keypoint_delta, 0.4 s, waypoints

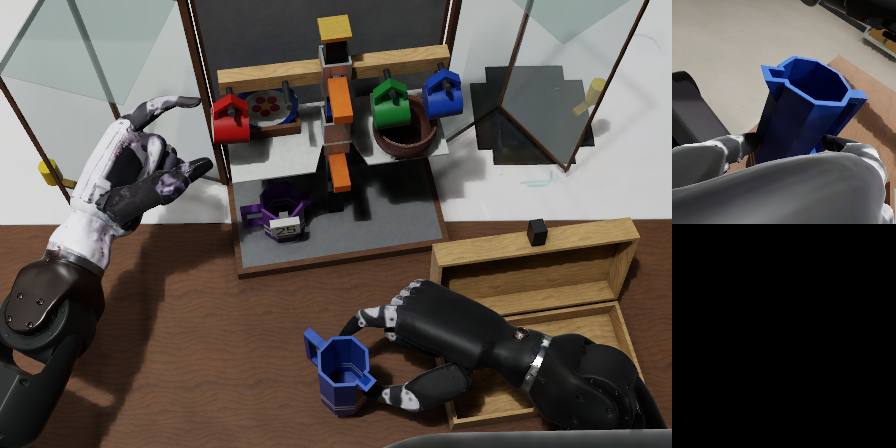R 22 755 238, -83 40 -40, -53 -34 78, 46, tips -26 86 165, -28 153 171, -36 102 114, -47 103 106, -63 105 95. L -128 630 420, 92 -36 16, -21 -11 97, 55, tips 15 98 155, 12 171 153, 27 113 100, 43 111 100, 65 111 101. Camera 858, 0 89 46, 100 0 0

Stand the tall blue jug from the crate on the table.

R495508508490480504507493480t500499500 L500500500499499504501500496t500500500i500500500m500500500
